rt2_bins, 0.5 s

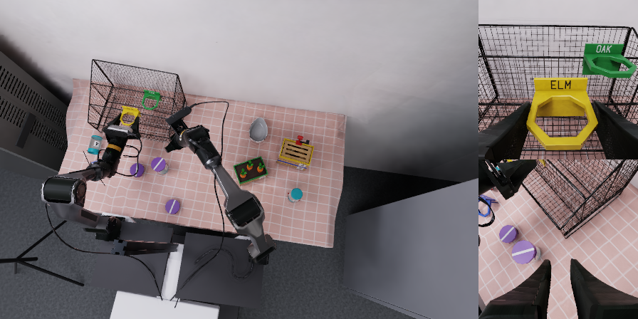R 338 60 240, 23 47 -85, 76 -64 -15, 20. L 418 291 173, 98 -6 -16, -6 -100 1, 64. Camera -6 -209 1212, 29 4 -96, 14 -99 1

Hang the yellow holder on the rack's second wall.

0 128 128 128 128 128 128 203 128 128 117 128 128 128 197
